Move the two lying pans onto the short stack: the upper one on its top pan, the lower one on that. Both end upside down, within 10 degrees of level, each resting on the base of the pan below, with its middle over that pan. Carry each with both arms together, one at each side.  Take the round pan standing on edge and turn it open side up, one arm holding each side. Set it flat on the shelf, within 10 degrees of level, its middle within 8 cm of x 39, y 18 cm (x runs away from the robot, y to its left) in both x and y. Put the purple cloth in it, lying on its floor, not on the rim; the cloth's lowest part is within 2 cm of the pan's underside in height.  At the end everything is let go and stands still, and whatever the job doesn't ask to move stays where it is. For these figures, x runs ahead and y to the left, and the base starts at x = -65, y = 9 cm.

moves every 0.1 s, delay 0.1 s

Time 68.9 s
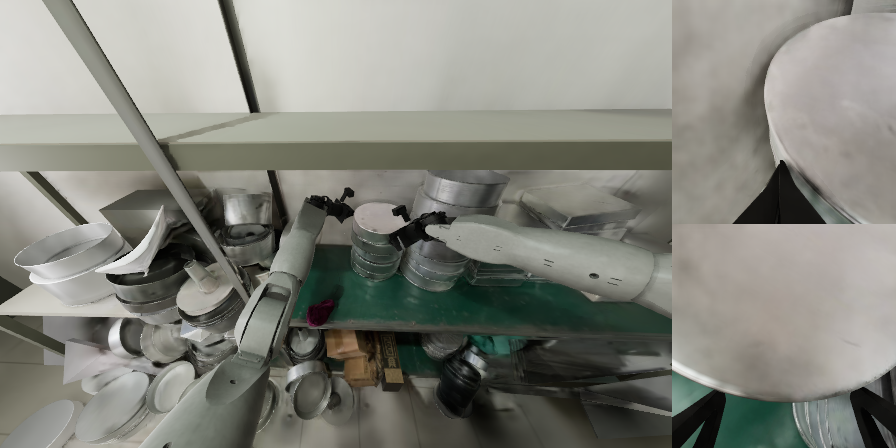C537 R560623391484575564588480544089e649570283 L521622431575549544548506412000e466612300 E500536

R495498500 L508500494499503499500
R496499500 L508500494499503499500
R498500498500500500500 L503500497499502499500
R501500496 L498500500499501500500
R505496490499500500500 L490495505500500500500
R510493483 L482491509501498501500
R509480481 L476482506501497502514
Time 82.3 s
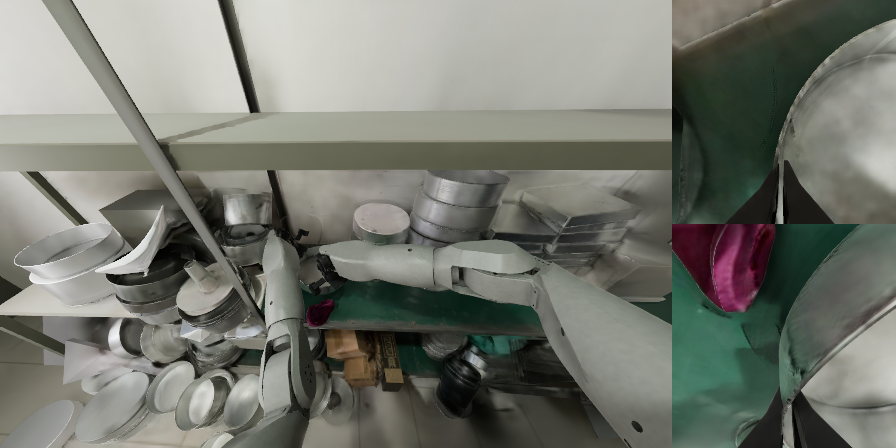C537 R500671372515596524440490579006e584587313 L458667410522587543587502451003e479630283 E500536

R505507503500499494495 L506516500500499492498
R504505501500499495495e493514496 L505514500500499495498
R503503503500499496495e496519493 L505509501500500497497
R501507502 L504508502e494503498
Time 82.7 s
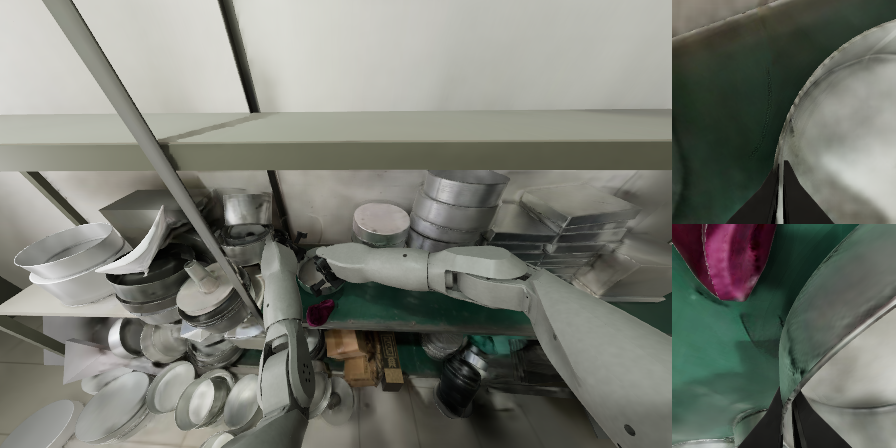C537 R502672373521595525437494578006e582591312 L458671410529585544588494453003e478630283 E500536

R501508499 L504507501500500499498e493504498
R500506499500500499506e498517493 L502506499500500499509
R500507500e497521491 L500507499
R498512499 L500509499
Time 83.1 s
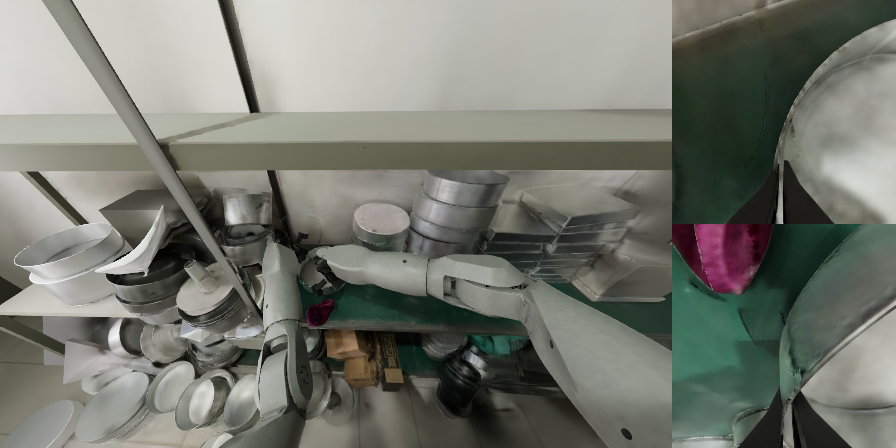C537 R503674374523594525438494578006e582595310 L459673411530585544588494453004e477631283 E500536

R500510497499500500514 L502509497499500499514
R500504498499500500511 L502506498499500500513
R499502498500500500516e499511495 L502505498499500500517e493504497
R499502498499500500510e499512494 L502503499499500500511e493504497
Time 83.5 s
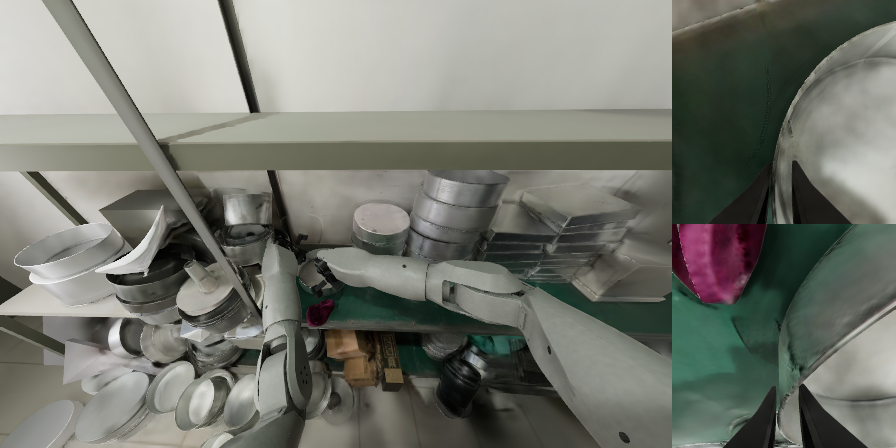C537 R503675375522594527437493577020e582599308 L460675410531585543588492452020e476631283 E500536

R500506494498501500506 L497503499499500500506
R501506494 L496503499
R501502498
L503500500
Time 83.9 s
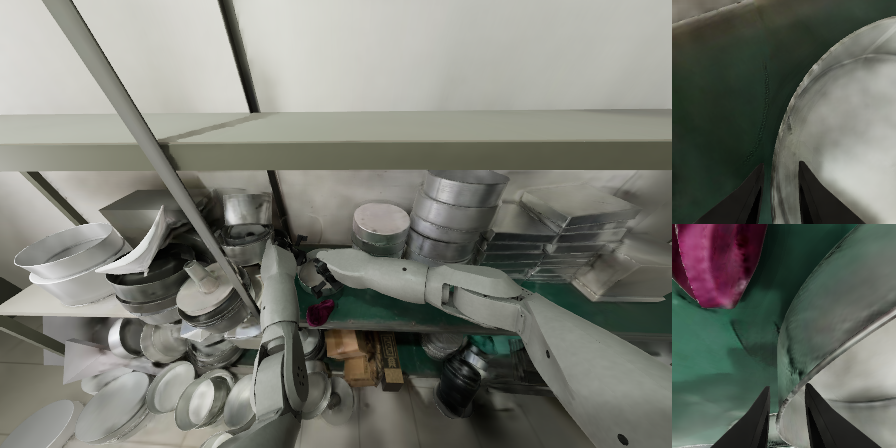C537 R503676374522594525437494578025e582601307 L459676410531585543588492453025e475632283 E500536

hold
hold
hold
hold
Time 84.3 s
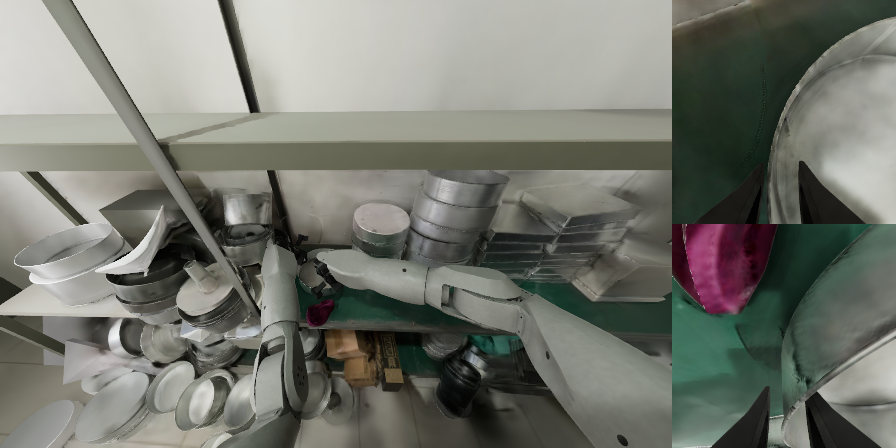C537 R503677373522594525437494578025e582601307 L460676410531585543587492452025e475632282 E500536

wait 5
R499495499 L498495498
R498490498 L496491496
R495480496500500500508 L493483491500500501508
R492472494501499500508 L491477489500500501508
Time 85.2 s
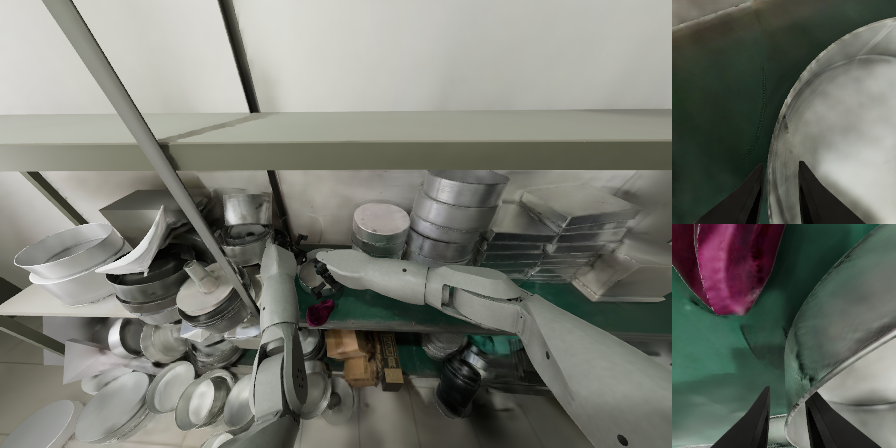C537 R502675371523595523438496578028e582600307 L459673408531585543588492452028e474633281 E500536

R490471492500499502519 L497476492501504502512
R491475488499499503516 L503479496502508503509
R491485481498499504529 L509481500502513504514
R489492476497498505522 L512484503501515504510
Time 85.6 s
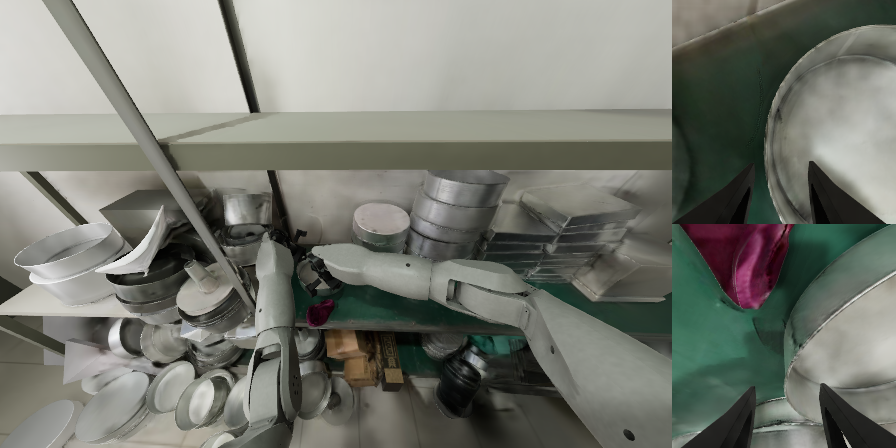C537 R498665366519595523437494577055e584598308 L461664406533585541582495443044e471634280 E500536

R487495474495498505531 L507484504500514505515
R486497472494499505521 L504481505500513506510
R483497471494500505515 L498482503498512507507
R482497472494501505506 L494484501497510507500e478491510
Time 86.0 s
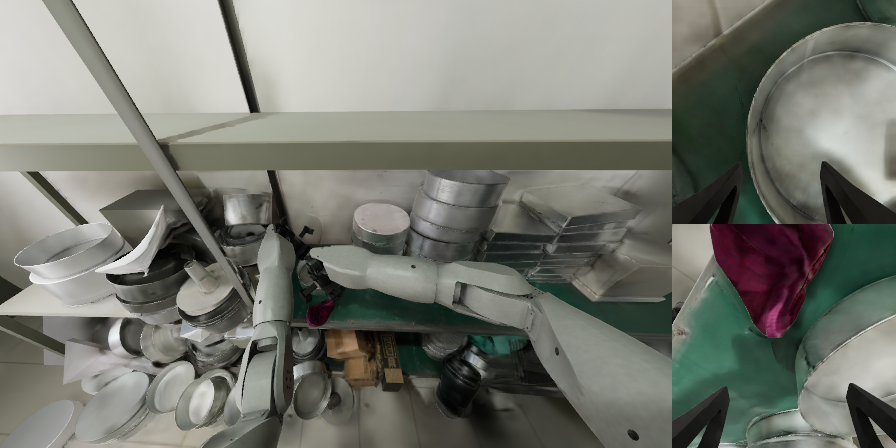C537 R492663356513598517436495577087e585599308 L465659406534588532570499428058e466632283 E500536

R484498476495501504500e497496502 L492487500497507506500e479493508
R486499481496501503500e496493504 L488491498498505505500
R487496487497500502500 L489494498498503504500
R487495491498500502500 L492495498497502504500
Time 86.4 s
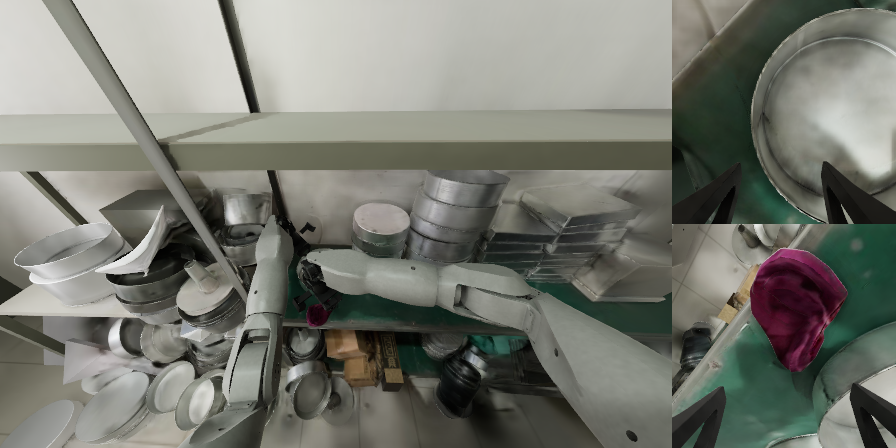C537 R488664348510599509438499579089e585599308 L462656405530592527564501423059e460630286 E500536

R489495492 L494495499498502504500
R491497492498500502500 L496494500499502503500
R494498493 L496495500
R494498495e498492504 L495496499499501501500
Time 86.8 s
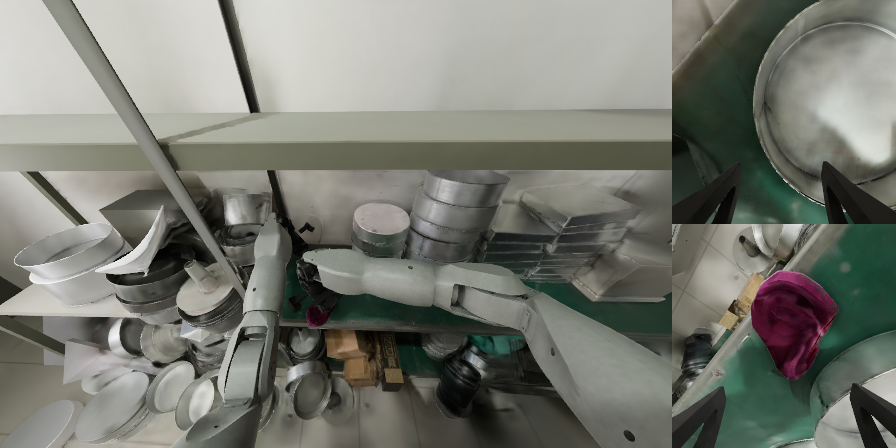C537 R485662346507599508439498579089e583599308 L460655404527593524563502422059e458629286 E500536

R494500493498500501500e497492504 L495496499498501502500
R492497494 L495496499498501503500
R492495497500500501500 L495495500
R495495498 L497496500
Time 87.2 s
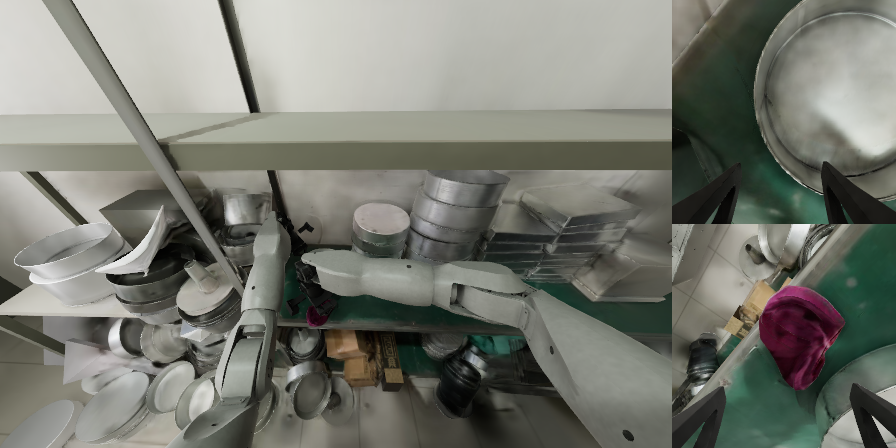C537 R484664343507600505439501579089e583598308 L459655404525594521562501421059e457628287 E500536

R497496499 L498497500
R498497500 L499498500
R498497501 L499498500
R498497500 L500498501
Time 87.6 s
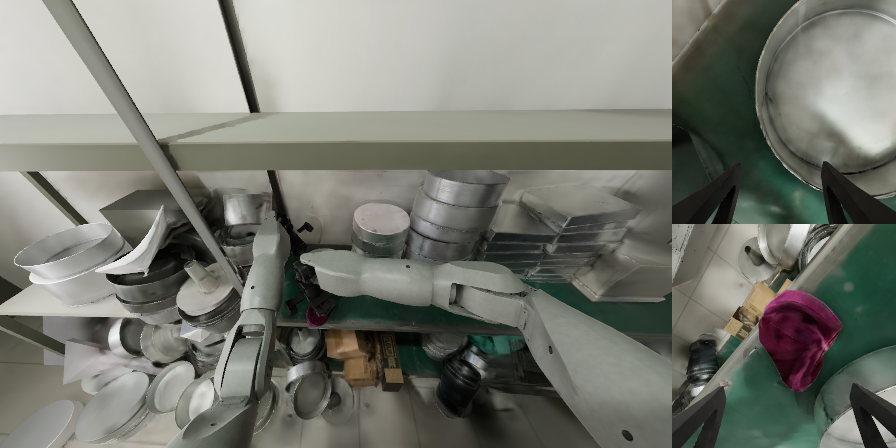C537 R483663343507600505439501579089e582598308 L458655404525595521562501421059e456628287 E500536

R499497501
R499498500
hold
hold
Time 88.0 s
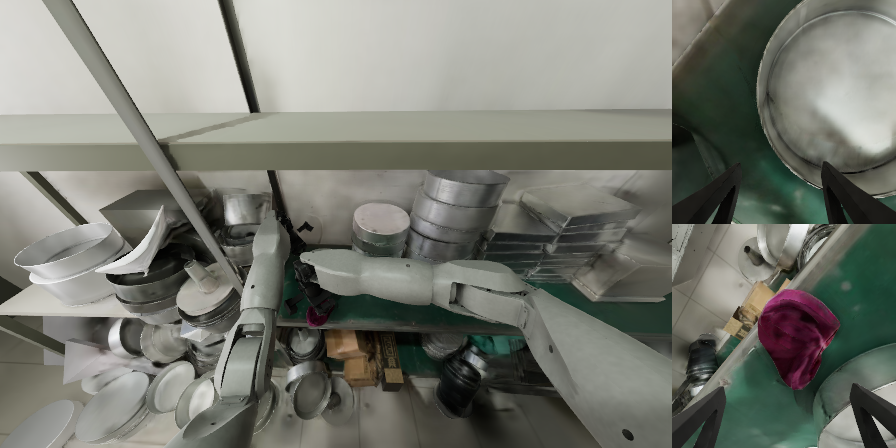C537 R483663343507600505439500579089e582598309 L458654404525595521562502421059e456628287 E500536

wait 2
R499506502
R499512503
R500524504
R501533504
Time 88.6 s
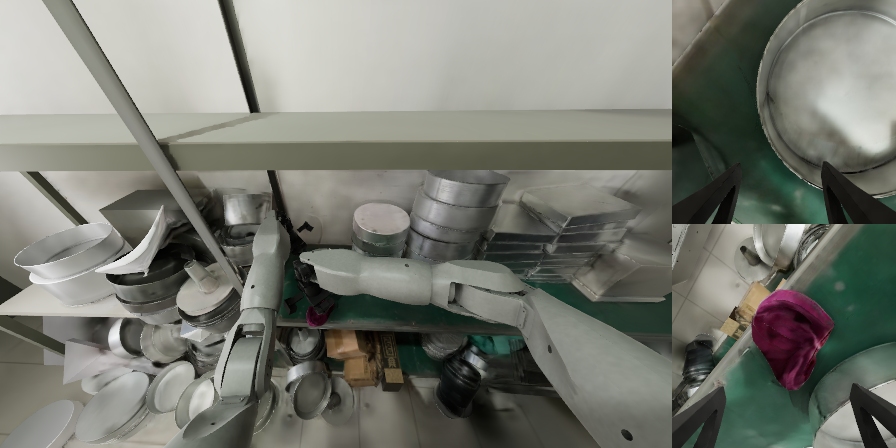C537 R482664345505600506439498579089e581599308 L458654404525595521562502421059e456628287 E500536

R501537501
R501537497
R500529497
R501522498
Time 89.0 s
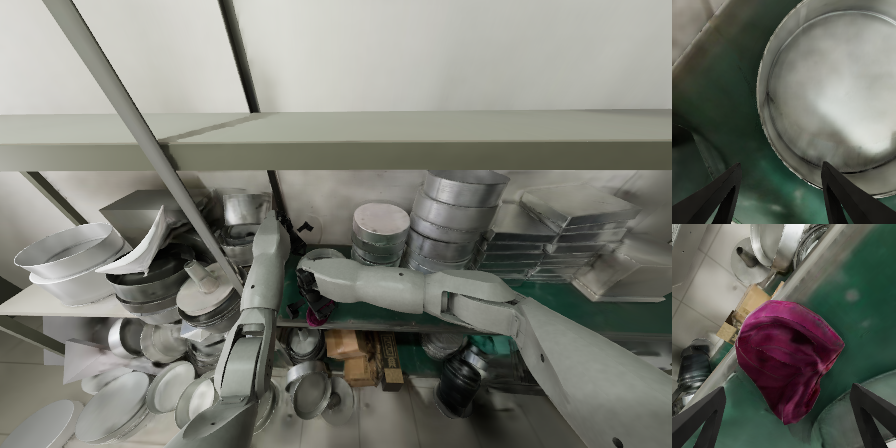C537 R482677346505600505439499579089e579604306 L458654404525595521562502421059e456628287 E500536

R501518499
R502517500
R502517499e496515491
R501516498e496516491
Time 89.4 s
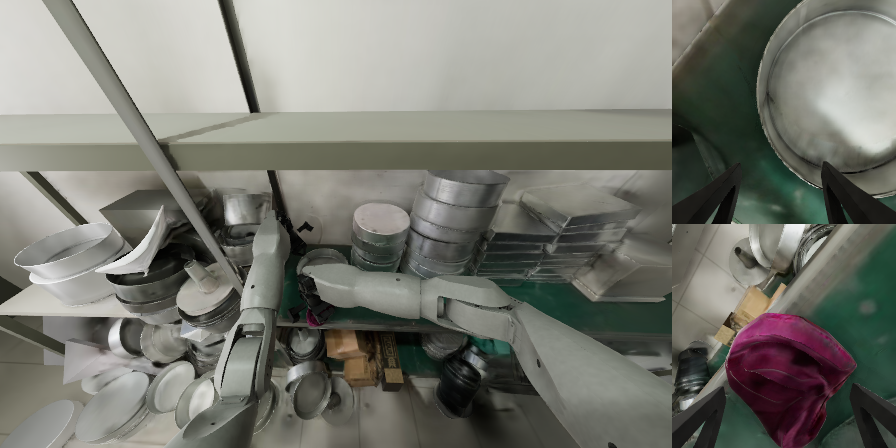C537 R482682346506600507439498579089e578607304 L458654404525595521562502421059e456628287 E500536

R501513495499500499495
R501506497499500499495
R501503499500500499495
R501503499500500499495
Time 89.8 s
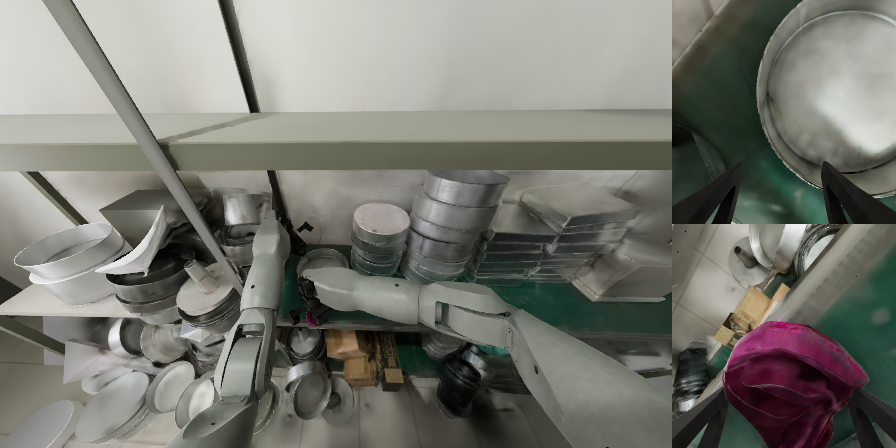C537 R482684346506600505439499579084e577610302 L458654404525595521562502421059e456628287 E500536

R501503499499500500495
R501503499500500500495
R501502500500500500495
R501502500500500500495
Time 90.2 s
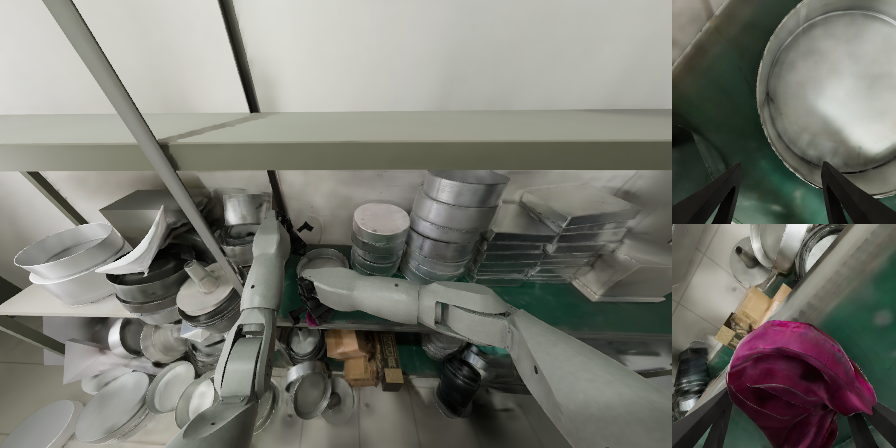C537 R482684345506600505439500579077e577610302 L458654404525595521562502421059e456628287 E500536

R501502500500500500495
R501502500500500500495
R501501500500500500495e500505497
R500500500500500500495e500505497
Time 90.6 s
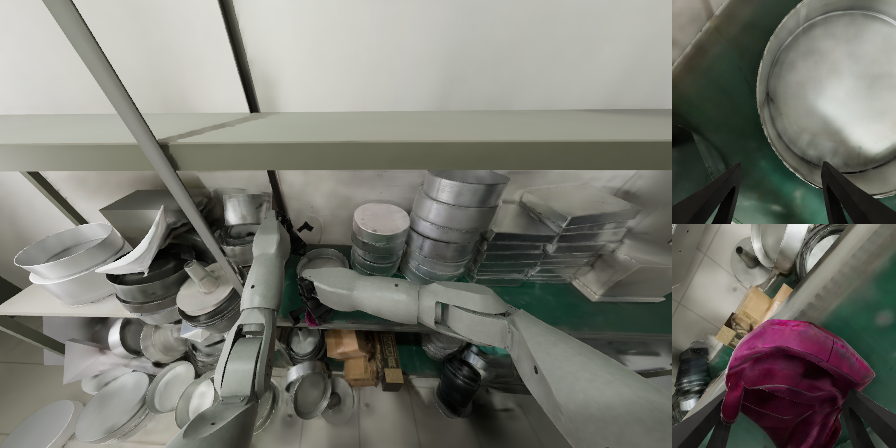C537 R482684345506600505439500579074e577610302 L458654404525595521562502421059e456628287 E500536

R501494499500500500508
R500486499
R500479500
R501474501
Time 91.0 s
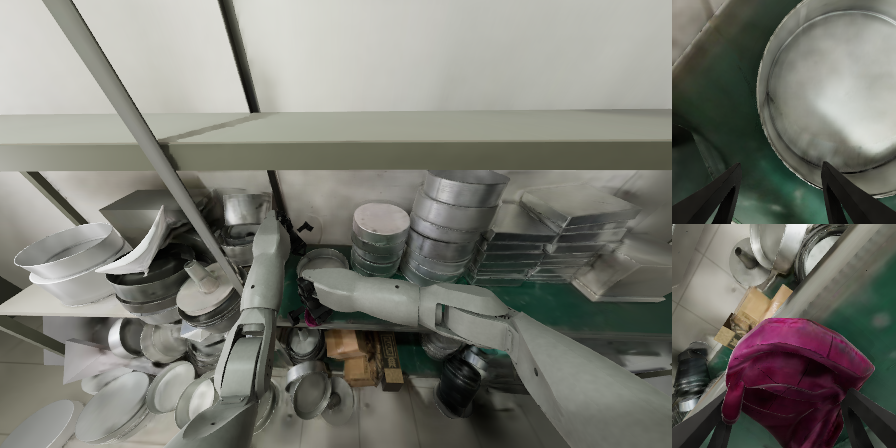C537 R482683344506600505439500579073e577610302 L458654404525595521562502421059e456628287 E500536

R502466508500499499500
R502460512
R501457513500498500500
R501458511
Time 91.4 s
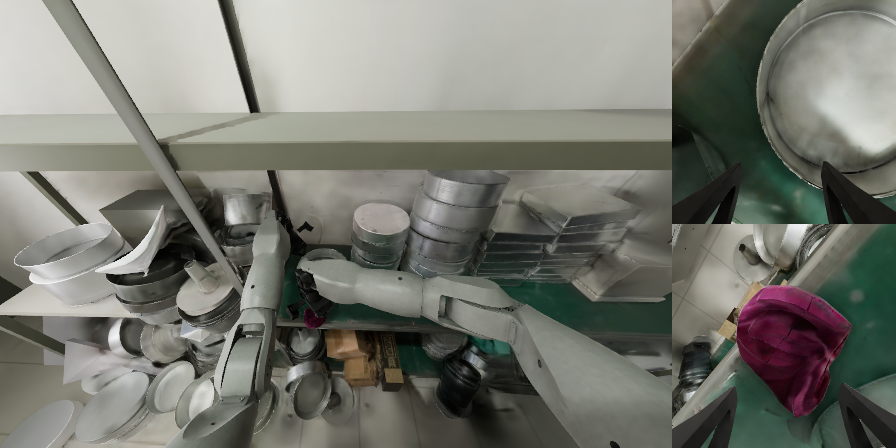C537 R482671347507600505438500578072e579604305 L458654404525595521562502421059e456628287 E500536

R502467508e505473513
R502475506500499500500e504475512
R502482506501499500508
R501490503
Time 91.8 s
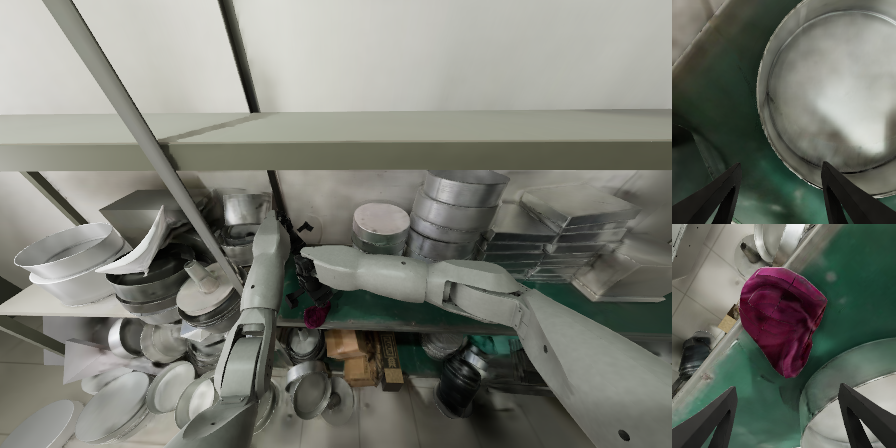C537 R482661350506600506437500578072e580598309 L458654404525595521562502421059e456628287 E500536

R500496499
R500497498
R500496498
R500497499
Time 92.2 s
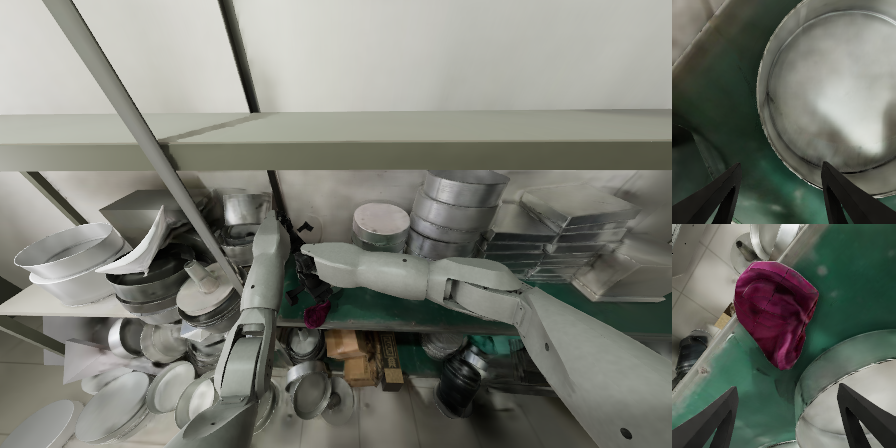C537 R482661350506600506437499577071e580597309 L458654404525595521562502421059e456628287 E500536

R501498500
hold
hold
hold
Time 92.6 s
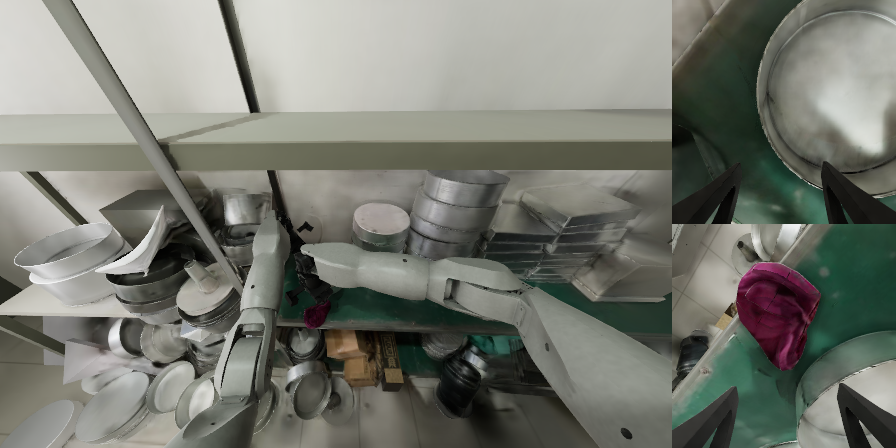C537 R483661350506600505437500578071e580597309 L458654404525595521562502421059e456628287 E500536

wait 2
R499501498502500501500
R499502496504501502500
R500504494508502504507
R501508492510503506500
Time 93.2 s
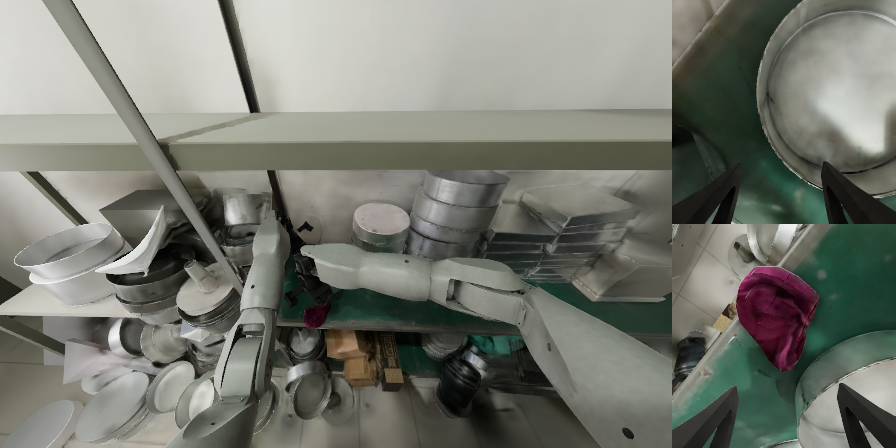C537 R481660349503599511438493578070e583598308 L458654404525595521562502421059e456628287 E500536

R502512487512504508506
R502514484514505509500
R502514482514504510506
R501514481514504510500
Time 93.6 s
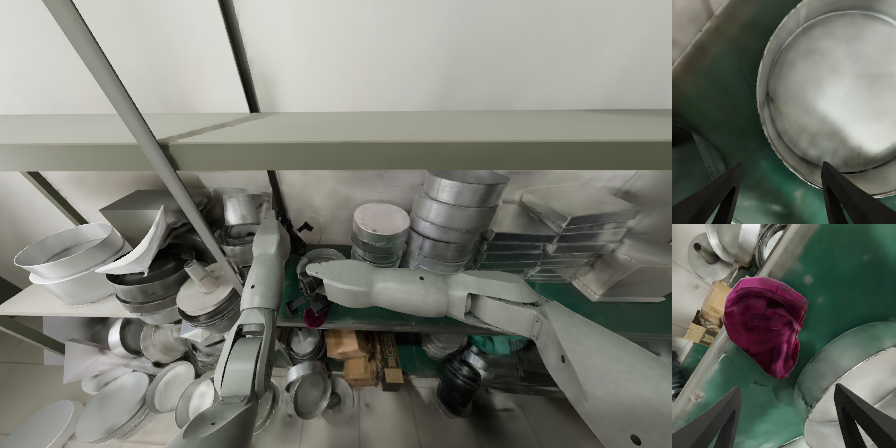C537 R481664344491595531445469578065e591605303 L458654404525595521562502421059e456628287 E500536

R502515482515505509505e519540468
R502514482515505509500e516545463
R499516479515505511506e514548458
R499517476516505512500e512555447
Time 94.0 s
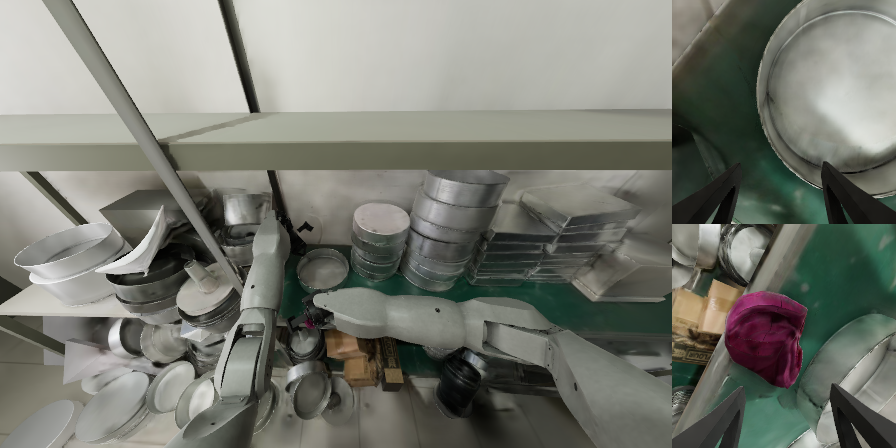C537 R481668339482584551455447572060e597618292 L458654404525595521562502421059e456628287 E500536

R501518476516505511506e509560435
R500516477518506512500e504565423
R500515475521507514505e501567410
R500517472523508515500e498567399
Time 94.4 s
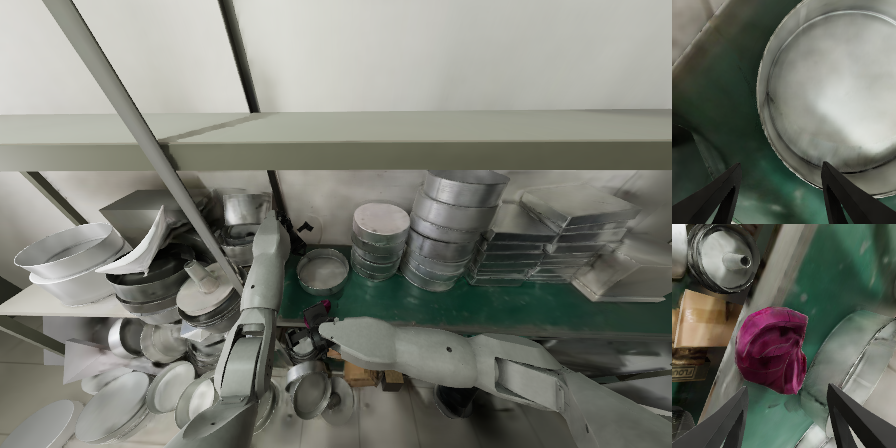C537 R480671335476574563464433565055e599632277 L458654404525595521562502421059e456628287 E500536

R501520470524508516506e495565391
R501521470526509517500e491562384
R500523475523508515500e486555388
R500523479520507513500e481549395
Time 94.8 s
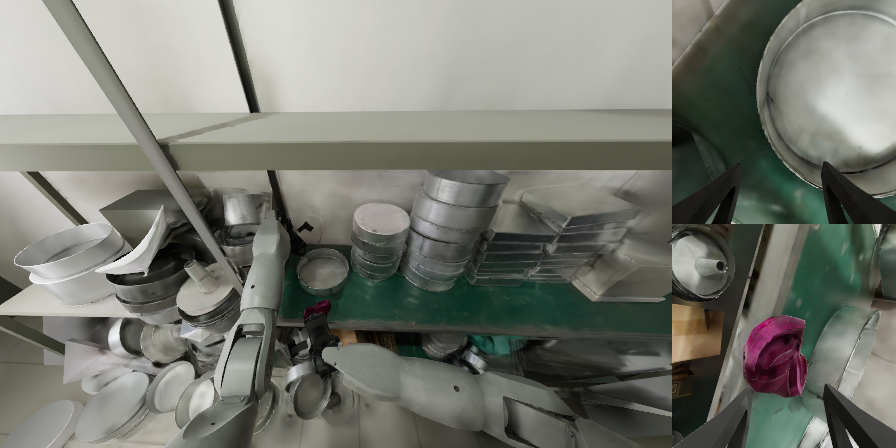C537 R480673332472561574474421555051e598644260 L458654404525595521562502421059e456628287 E500536

R500524483517507510500e477542403
R499522486514506508500e475535413
R499522489510504506500e474528425
R499521492506503504500e475522437
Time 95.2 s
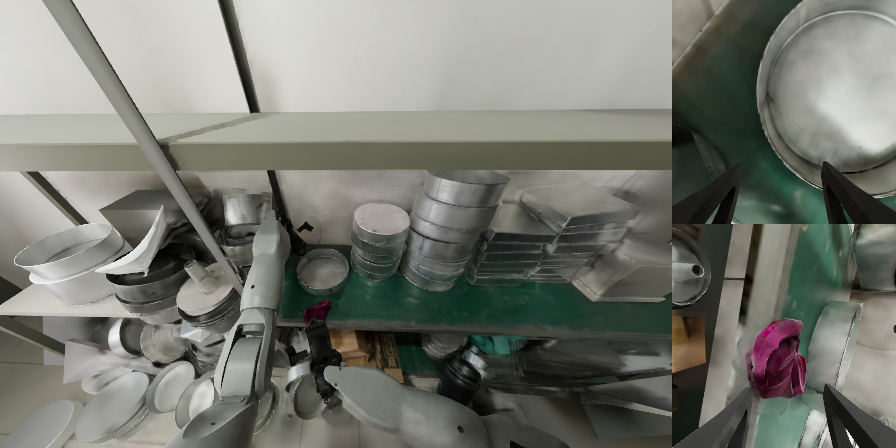C537 R479676331471548583483413545051e594652242 L458654404525595521562502421059e456628287 E500536

R498519495503502502500e475517450
R496516497e477512463
R495510496
R495503498
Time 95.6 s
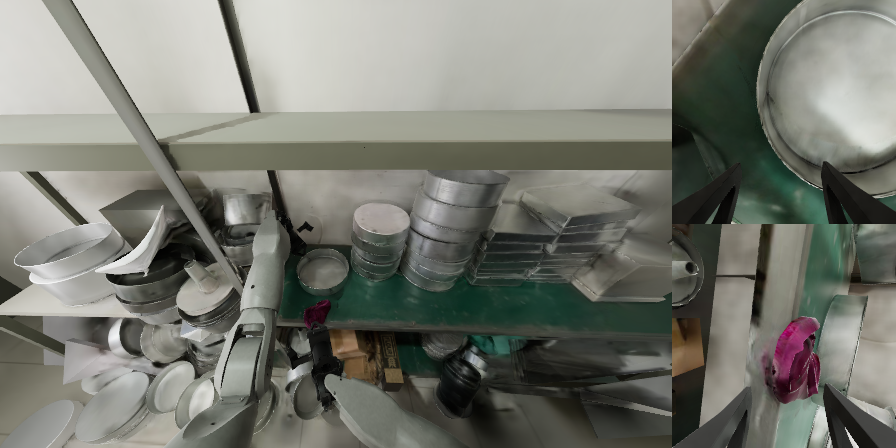C537 R479682330472547584485412544051e588657229 L458654404525595521562502421059e456628287 E500536

R499499502e495502495
R500498502e496501495
hold
R498501498
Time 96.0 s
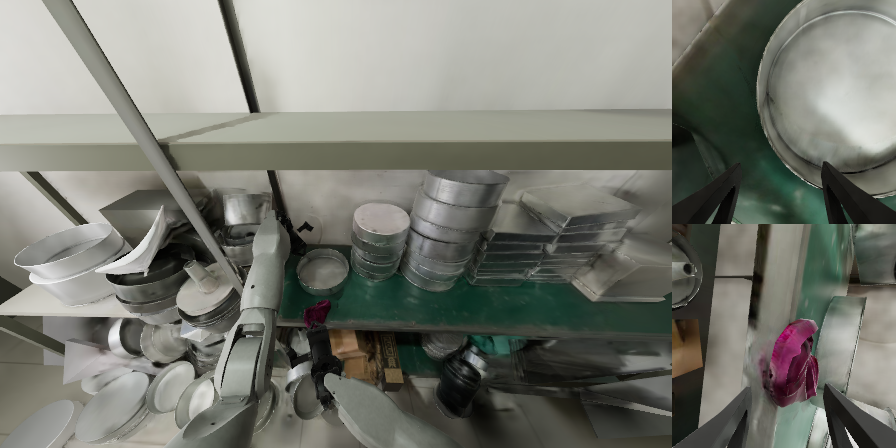C537 R479681332472545585486411543051e586657227 L458654404525595521562502421059e456628287 E500536

R499501499
hold
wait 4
R498500505
R497501509
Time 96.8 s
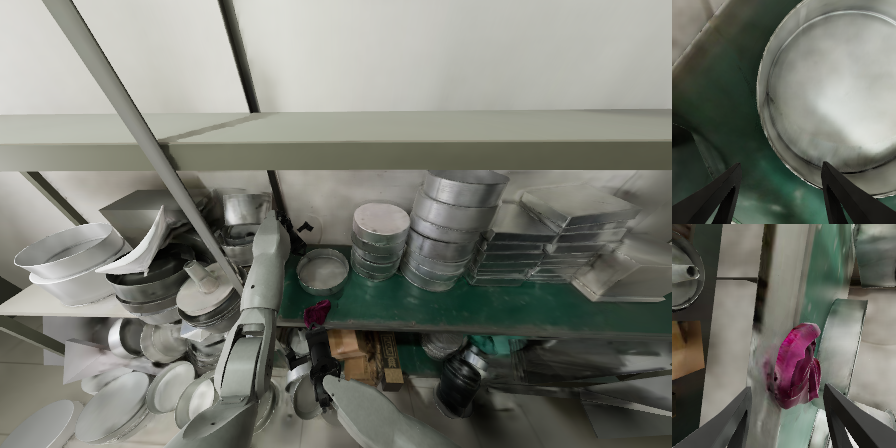C537 R478682331472546584485411543051e585657227 L458654404525595521562502421059e456628287 E500536

R496501512e484503494
R496498516e481503493
R496495511500501501506
R494496503
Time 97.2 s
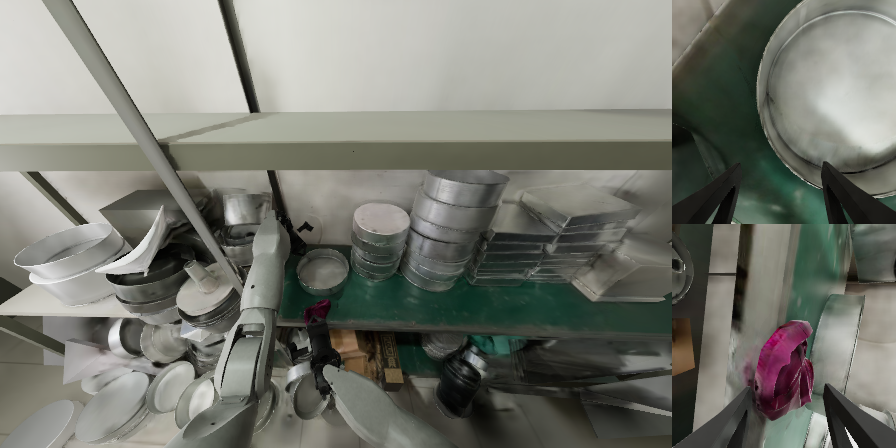C537 R478681337473544585486410542050e581658226 L458654404525595521562502421059e456628287 E500536

R497493501499499500504
R500489502e493501494
R499490505500500500490e489502492
R498492506500501501493
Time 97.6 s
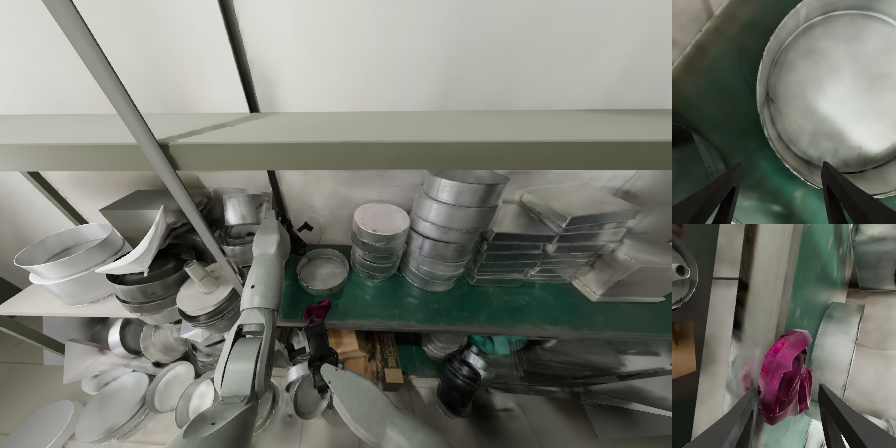C537 R478678338473545585485411543040e579658226 L458654404525595521562502421059e456628287 E500536

R496498502
R497500503500500500494
R499502505500500500494e492501497
R499502504500500500483e492501494
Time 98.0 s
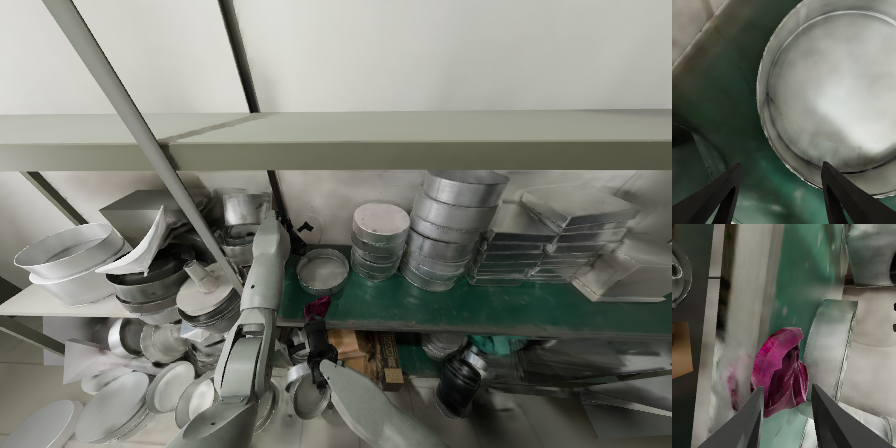C537 R476679339472546584485411543030e576658224 L458654404525595521562502421059e456628287 E500536

R499502500500500501487
R500504498500500500483
R501506497499500500491
R501504498499500500489
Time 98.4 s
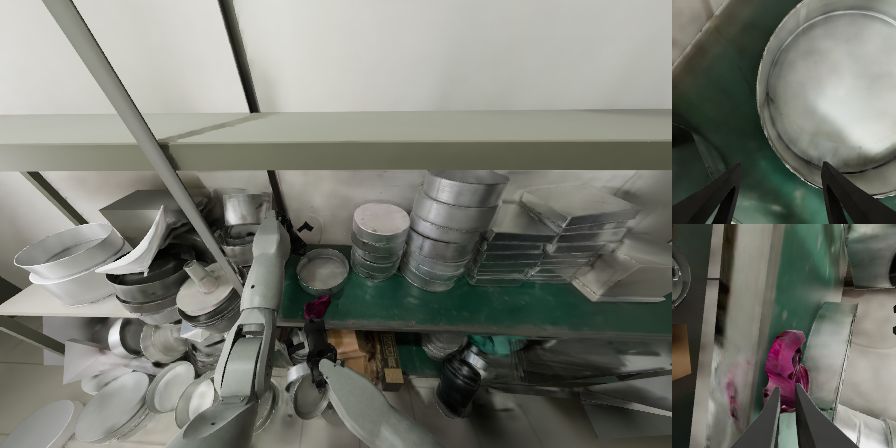C537 R476679339472545585486411543007e574659223 L458654404525595521562502421059e456628287 E500536

R501503499500500500493
R501502500e497501494
Re497501495
hold
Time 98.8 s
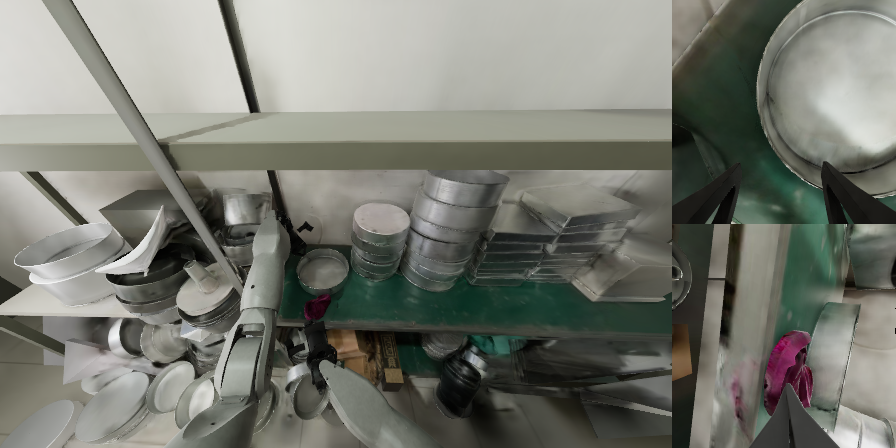C537 R476680339472545585486411543000e574659222 L458654404525595521562502421059e456628287 E500536

hold
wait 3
R500495497499498499514
R500490494498497497508
R500482492497495495517
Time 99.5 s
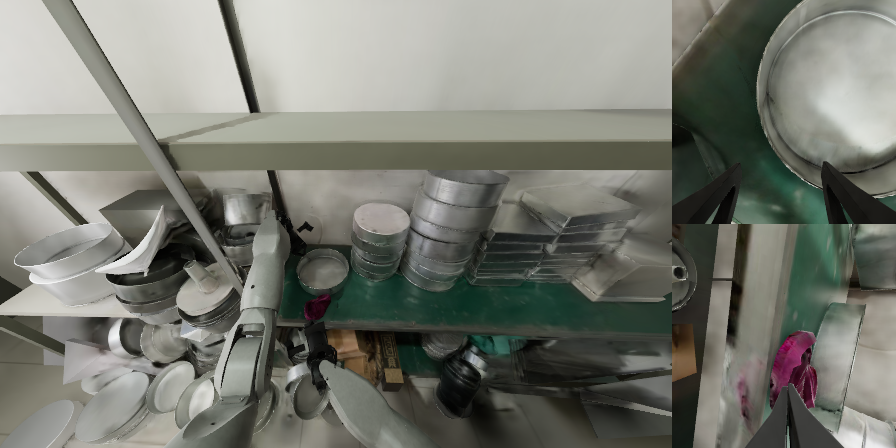C537 R476680337471548583484412545008e575659223 L458654404525595521562502421059e456628287 E500536

R501477492496493494510
R502476498495490492518
R502479504494489490513
R502482510494489489517
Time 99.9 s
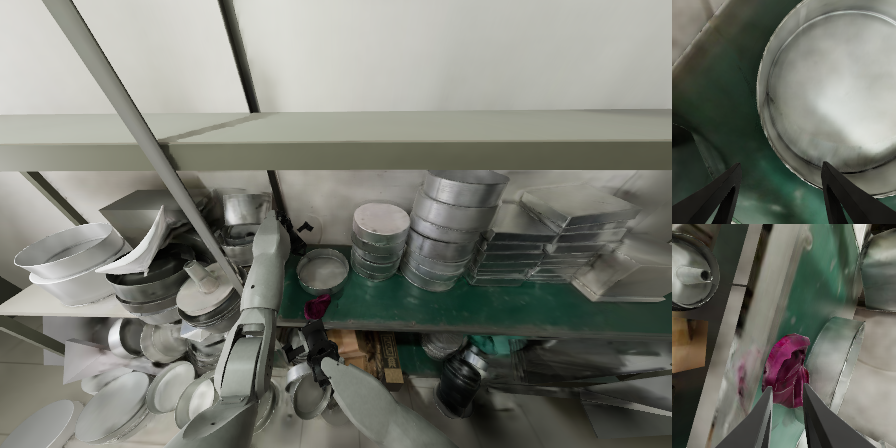C537 R476674333467560573467420551028e579657230 L458654404525595521562502421059e456628287 E500536

R500482512494488489511
R499484511493487489516
R500485511493488489511
R501485511493488490516
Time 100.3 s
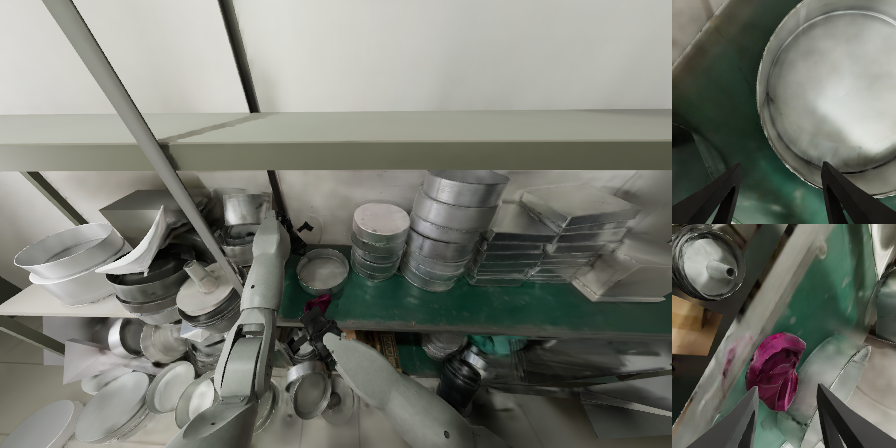C537 R476669336466573560446433552047e581654244 L458654404525595521562502421059e456628287 E500536

R500486511492488490511
R500490510492488489514
R499491511493488489509
R497492509493488489512
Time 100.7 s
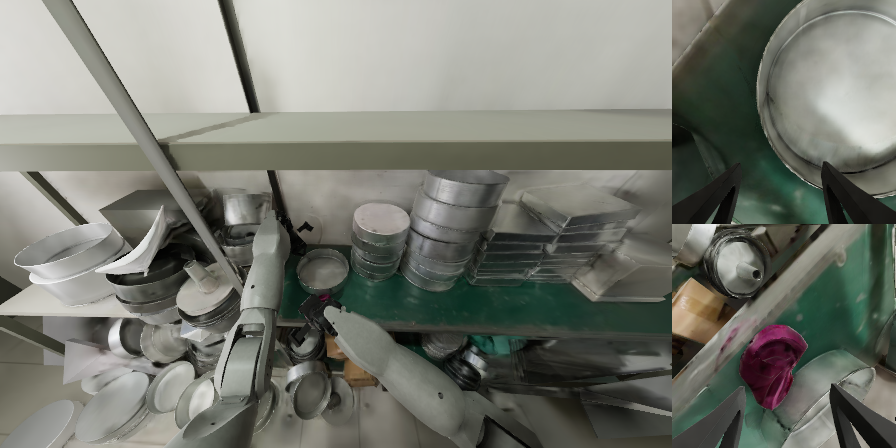C537 R478666339470585544428450548064e580649257 L458654404525595521562502421059e456628287 E500536

R497495507492488489508
R497498507492488490509
R498500507492488490506
R498503505492488489508
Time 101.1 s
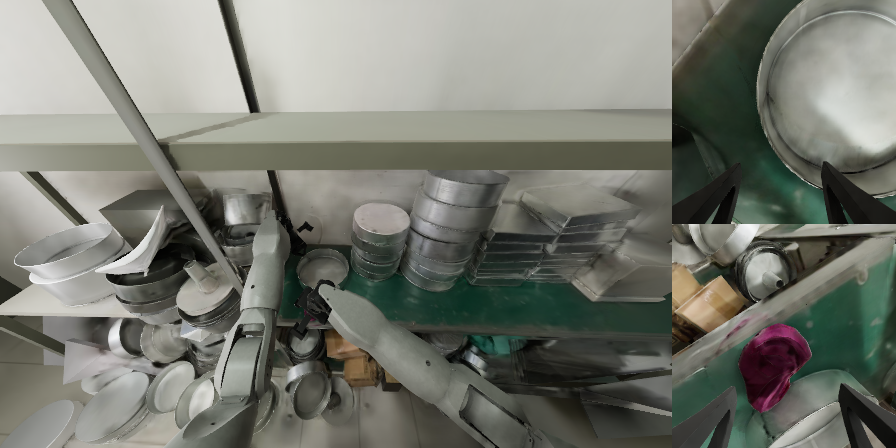C537 R478666341477593528414467539075e576644268 L458654404525595521562502421059e456628287 E500536

R497504505492488489505
R497504504492488489507e493478532
R497504505492488489505e495475534
R500501508493489489507
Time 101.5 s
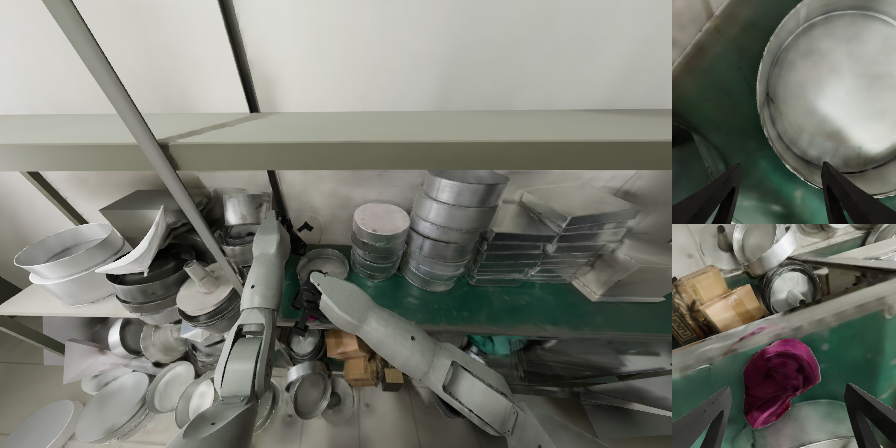C537 R476671339489599512404486525083e572637277 L458654404525595521562502421059e456628287 E500536

R503501511494490490505
R498504505495492493505e496479523
R496508501497495496500e502480522
R500505505499497497500
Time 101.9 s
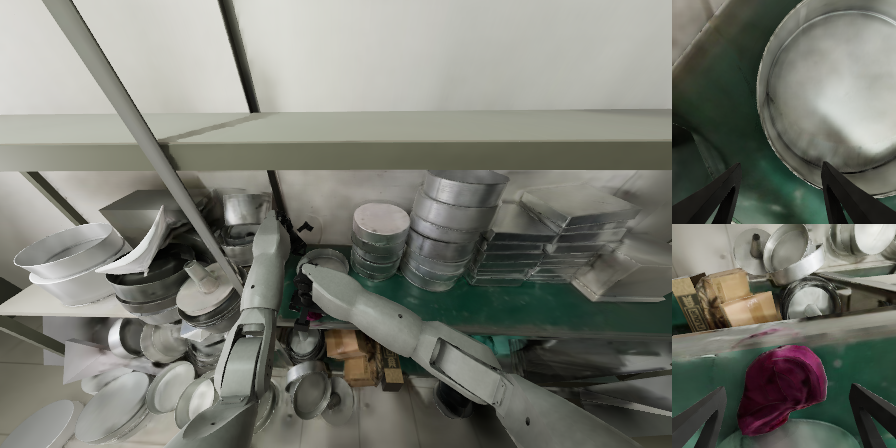C537 R475673340499600503401498513089e570631285 L458654404525595521562502421059e456628287 E500536

R504501509
R503504505e506487513
R500506500e508485514
R503504505
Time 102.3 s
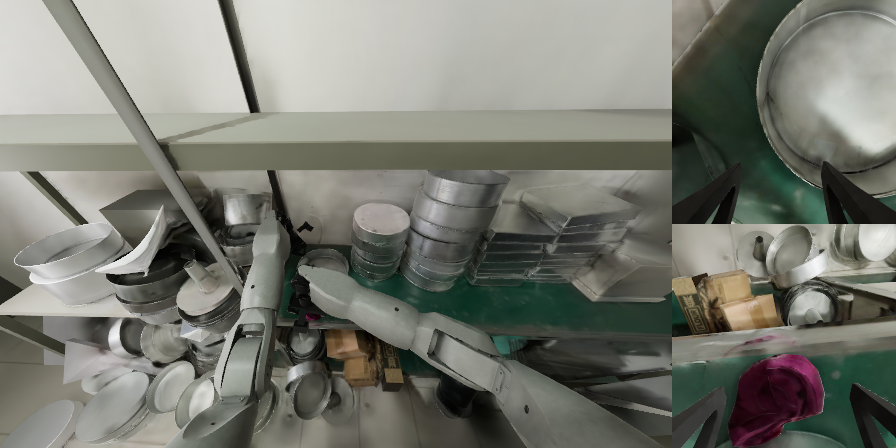C537 R475676340500600502401500512089e570627289 L458654404525595521562502421059e456628287 E500536

R504503508
R503503504e503493507
R501501501e503493506
R502498503
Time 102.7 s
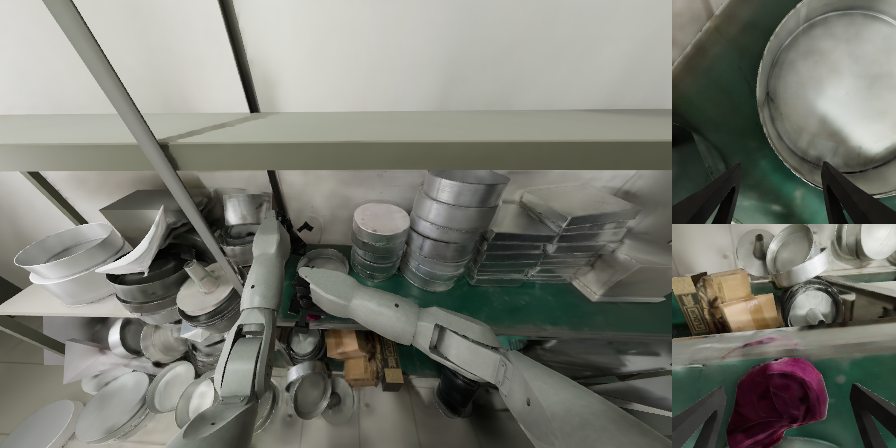C537 R476677341500600503401500513089e572624291 L458654404525595521562502421059e456628287 E500536

R501498503
R501498502
R501499502
R501499502
hold
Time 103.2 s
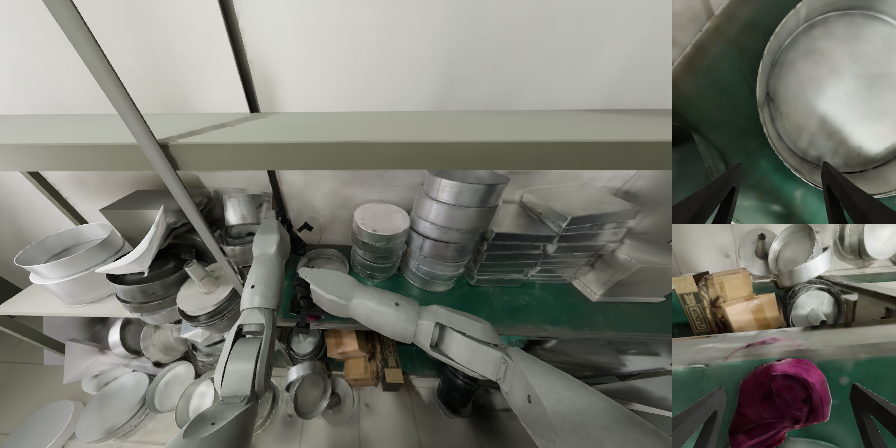C537 R477677342500600503401500513089e573624292 L458654404525595521562502421059e456628287 E500536

hold
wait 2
R501505502499499500500
R502510504499497500500
R504514507500496499500
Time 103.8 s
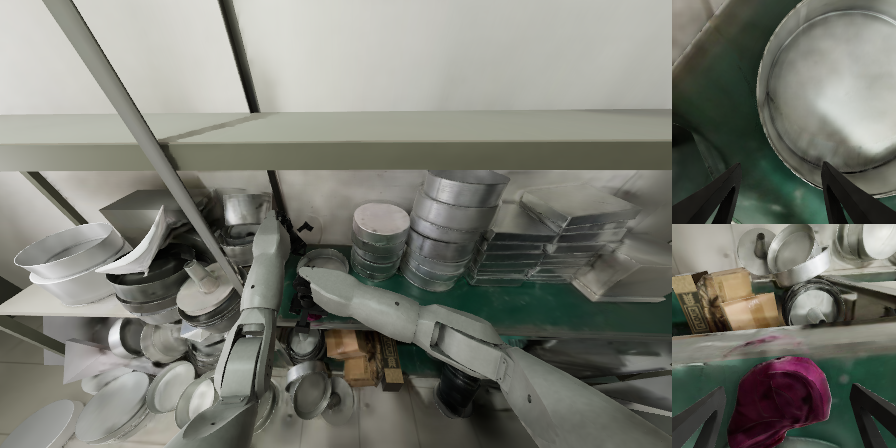C537 R477678343500600503401499512089e573623293 L458654404525595521562502421059e456628287 E500536

R503514507500496499500e502490508
R502510504e503488510
R502504507
R502503510
